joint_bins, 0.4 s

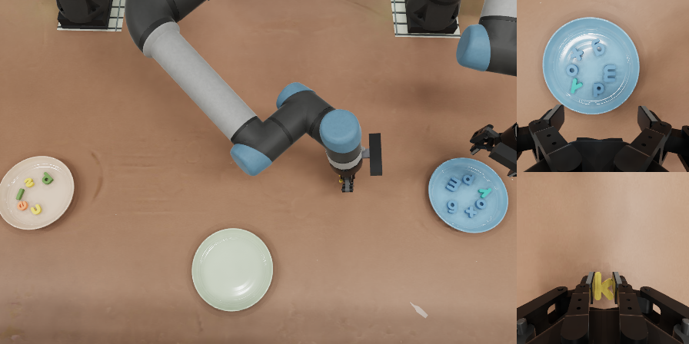R joints -136 -18 26 -108 -80 -43, 542 255 54, 0 24 -97, 100 -2 0, 20. L joints -191 -79 110 -120 -90 23, 534 562 161, -1 1 -100, -56 -83 0, 85. Camera 876 51 1055, -32 -3 -95, -3 100 -2

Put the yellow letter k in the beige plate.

118 89 190 107 130 118 0 128 128 128 128 128 128 254
